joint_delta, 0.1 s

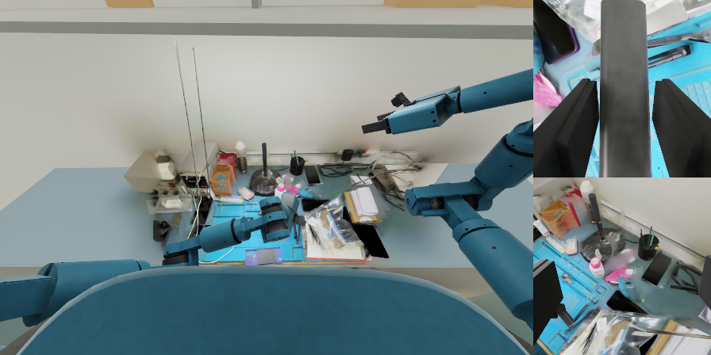R joints 166 -80 73 113 56 -120 -159, 518 -292 508, 60 49 -64, 64 -77 0, 72. L joints -112 -112 165 -86 1 90 33, 430 -92 125, 35 -31 -88, -85 30 -44, 28. Torso joints 295. Base. Head 0 48. Camera 57 2 782, 68 2 -74, 2 -100 -1

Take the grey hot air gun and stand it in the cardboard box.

L491498502500510502569489 B500500500
